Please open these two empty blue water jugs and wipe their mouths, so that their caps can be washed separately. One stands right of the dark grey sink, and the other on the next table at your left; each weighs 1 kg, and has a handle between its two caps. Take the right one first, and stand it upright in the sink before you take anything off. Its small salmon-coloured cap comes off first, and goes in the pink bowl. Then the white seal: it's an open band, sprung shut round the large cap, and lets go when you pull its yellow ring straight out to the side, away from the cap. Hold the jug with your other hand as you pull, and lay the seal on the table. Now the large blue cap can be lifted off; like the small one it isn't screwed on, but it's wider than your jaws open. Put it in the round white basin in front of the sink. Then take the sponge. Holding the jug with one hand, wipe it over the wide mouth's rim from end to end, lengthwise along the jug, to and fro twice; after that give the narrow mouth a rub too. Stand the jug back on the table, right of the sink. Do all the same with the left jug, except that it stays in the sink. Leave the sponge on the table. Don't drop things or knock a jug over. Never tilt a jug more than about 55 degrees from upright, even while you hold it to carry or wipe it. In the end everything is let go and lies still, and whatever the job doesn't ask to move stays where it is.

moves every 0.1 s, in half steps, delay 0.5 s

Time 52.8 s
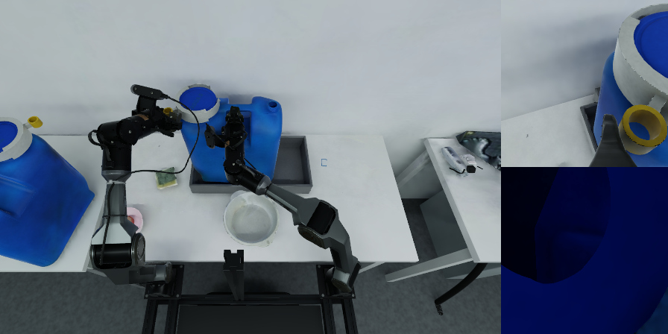C560 R488658396496503600500400503016 L442651383524557579595501470051

L496504505500498500460
L498504504500498500460
L498502501500500500474
R496500498 L500502500500500500481
R495500499 L497502499500500500482
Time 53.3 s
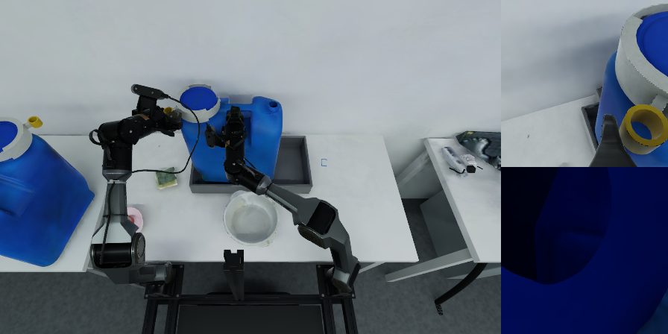C560 R489658396496503600500400502016 L442651384524557579596501471051

R496500498 L497502499500500500482
R496498498
R496500498
R496500498
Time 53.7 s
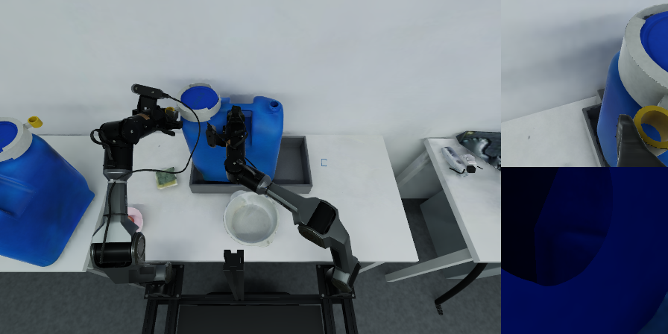C560 R489658397497502600500400502016 L442652384523556579596501471029

R496500498
R496500498
R496500498
R496500498
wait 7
L489500493
L476502486502498499490
L447502468506496499490
L418500455511492498490
R506500506 L399500445514490501490
R516504512498504504490 L386496439515490503490
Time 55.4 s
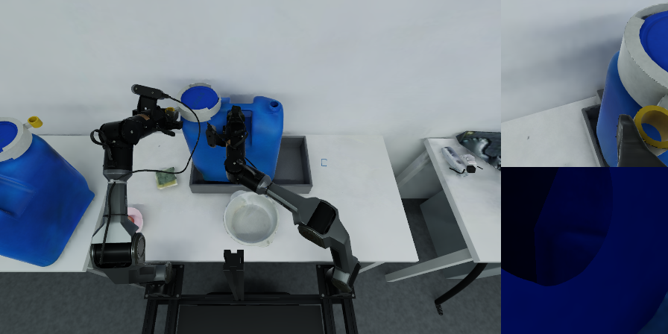C560 R489658397497502600500400502016 L442652384524556579596501471029

R531508517495510507490 L377492439516488504490
R541510523496514509490 L373490440517486506490
R550508527497518506490 L397488449514486508490
R549504525498516504490 L426486460511490507490
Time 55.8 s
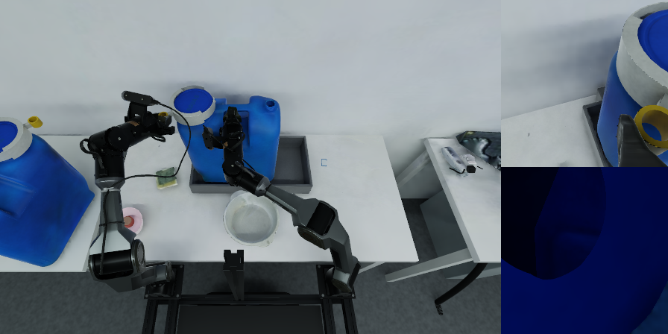C560 R485657394493501600496400501016 L436653379526553581596497471028

R530500515501510497490 L462484478510494506490
R500504500 L481486490506496503490
R471504487500490496490 L500482496505500501490
R460500484501486497490 L510478497505502501490
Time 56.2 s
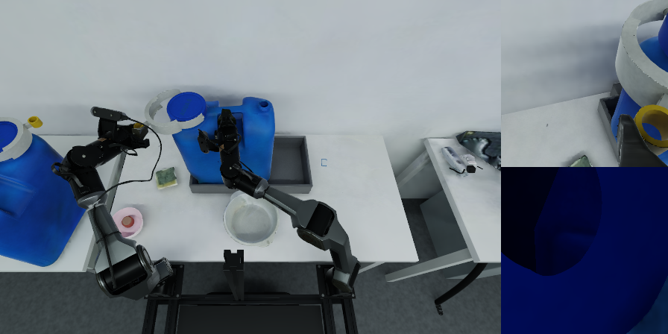C560 R483657393489502599499400502016 L419654370524547585597497475028

R461498485502486499490 L510478497505502501490
R470500488502490499490 L510478497505502501490
R480500493502492499490 L510480497505502501490
R492500498 L508482498
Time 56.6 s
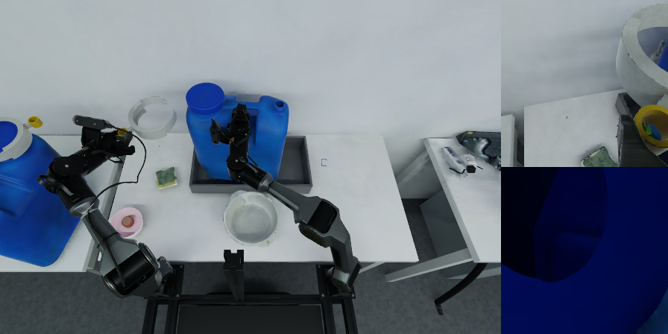C560 R494657398502503600500400503016 L410655366518546587598500479028

R502498503 L508486498
R507498505 L505492497
R507498505 L503498498
R505498504
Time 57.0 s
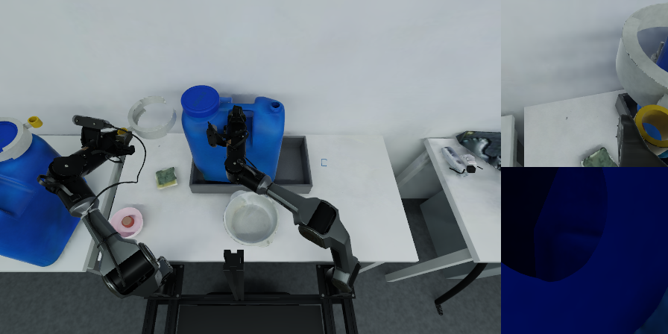C560 R490658396498503600500400503016 L410655366518546587598500479028

R504498502
hold
L504504491496496500490
L503506482494492501490
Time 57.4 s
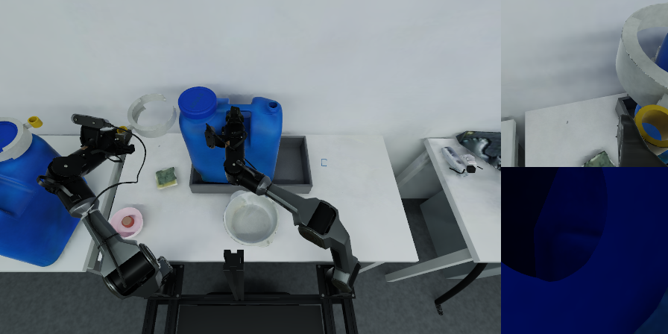C560 R488658396496502600500400502016 L411653366518544588598501479028

L505516458485478502490
L510528437478466501490
L512540410475452501490
L510546390476442502490
L514560381485448502490
L516570380492456502490
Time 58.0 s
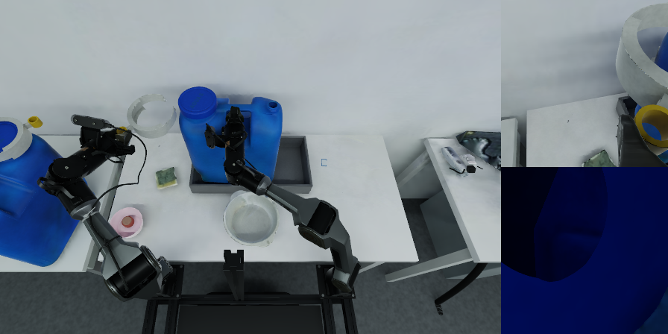C560 R488658396496502600500400502016 L411652364516545588598502481028

L516594403492474502490
L512608426489486502490
L517622449482502501490
L525634467474512499490
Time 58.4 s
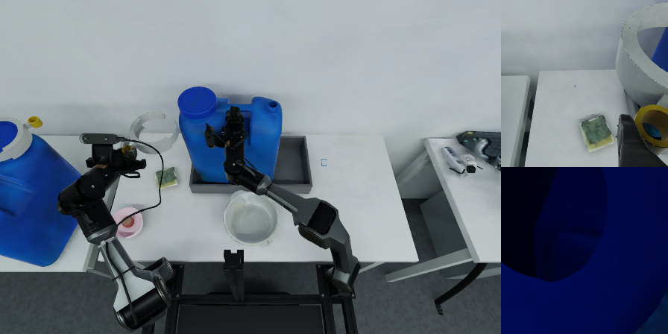C560 R488658396495502600500400502016 L417657349496556583600502503028

L531638473468518500490
L533640474463522500490
L530640476458522503490
L528642477454522504490
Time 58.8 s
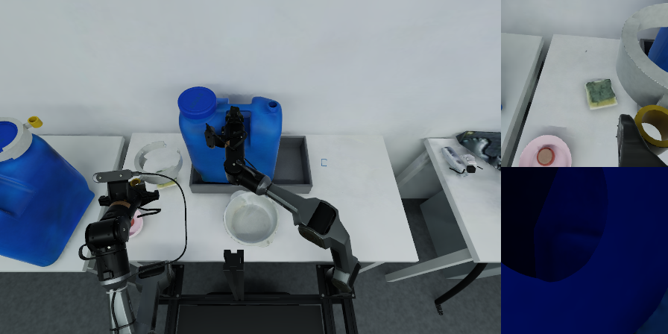C560 R488658396495502600500400502016 L422671331486561578599503515028

L523638480456518504490
L512636481462514506490
L501622490472508504506
L496608498480504505500
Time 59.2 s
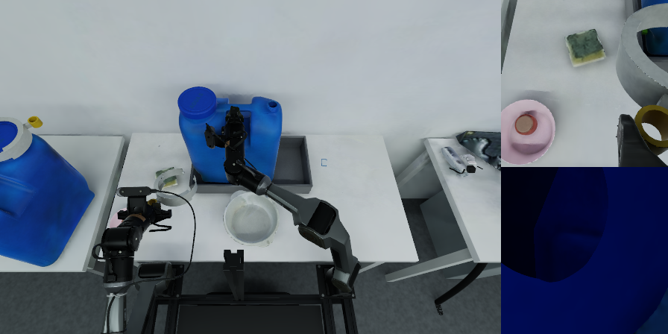C560 R488658396495502600500400502016 L429694326496575566600502503028

L495590503490502506500
L496578505
L494572506
L494570506
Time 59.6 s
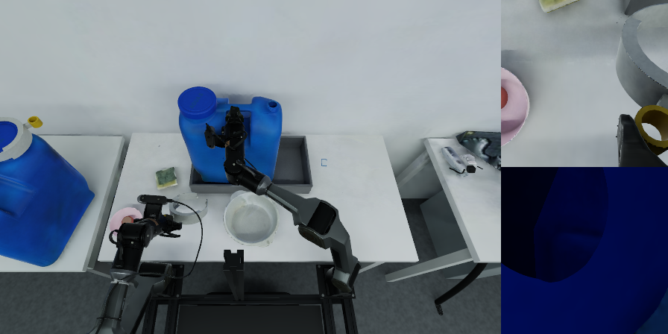C560 R488658396495502600500400502016 L433716321502588547600502492028

L493576500494502506500
L492582491487504505500
L492576486482504506500
L493566483482504506500
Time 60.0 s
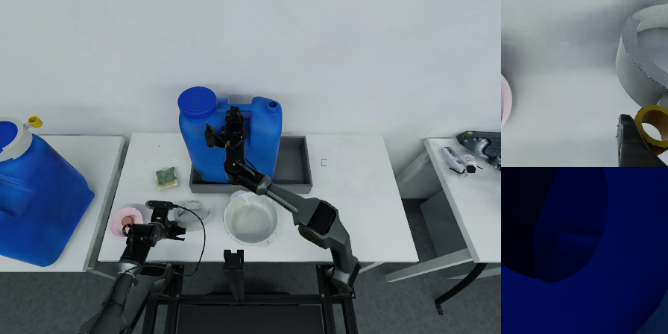C560 R488658396495502600500400502016 L433729321502591542600501491028

L494548482487504505500
L495534480489502504500
L494526478489502504521
L494524478489502504521
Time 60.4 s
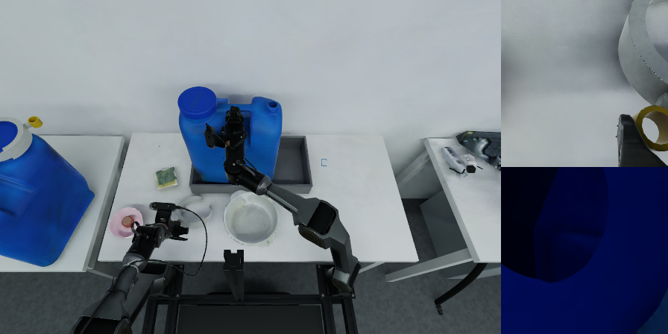C560 R488658396495502600500400502016 L433738324502590543600501492028

L495520480490502503512
L495518484492502502500
L496512489495502503500
L496508493
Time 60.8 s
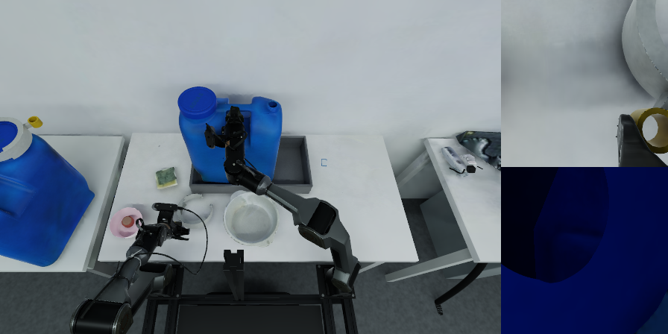C560 R488658396495502600500400502016 L433742324502591541600502491032

hold
hold
hold
hold
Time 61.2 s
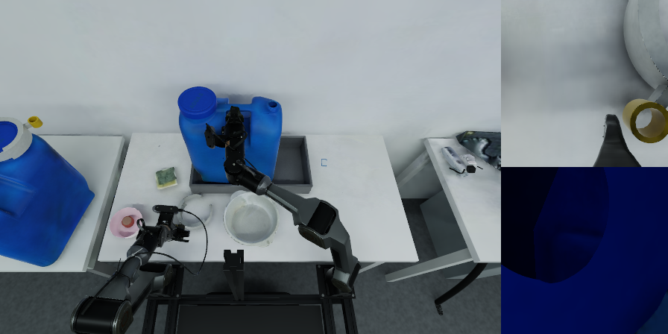C560 R488658396495502600500400502016 L433745322501593537600502491048

hold
hold
hold
L501484502
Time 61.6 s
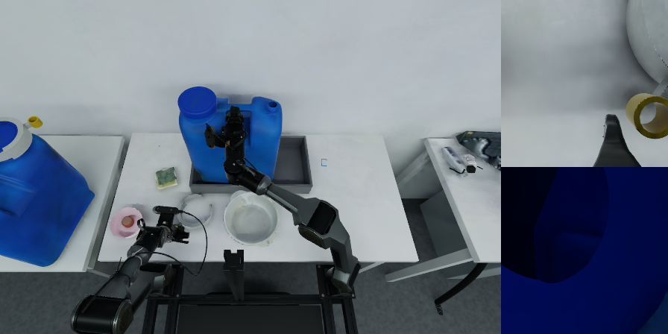C560 R488658396495502600500400502016 L433745321501593536599503490048

L501472502504500500500
L500438500
L499406503506500499500
L502382511509500499540
L501374513509498499540
L503362533522498499538
L501350550535496496518
L503336565542498497507
L503328572544498496500
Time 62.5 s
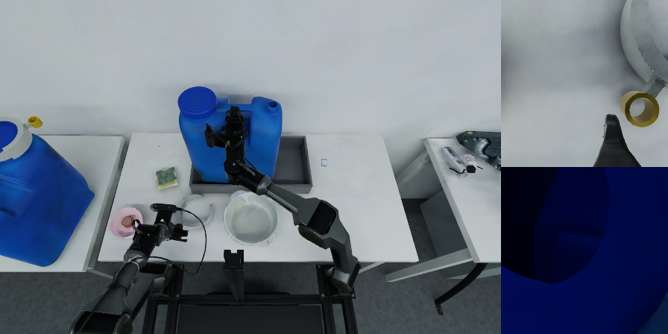C560 R488658396495502600500400502016 L432737321501593538599503490055

L506326575539500496500
L507328577536502495500
L521344580527510491500
L530356584521518488500
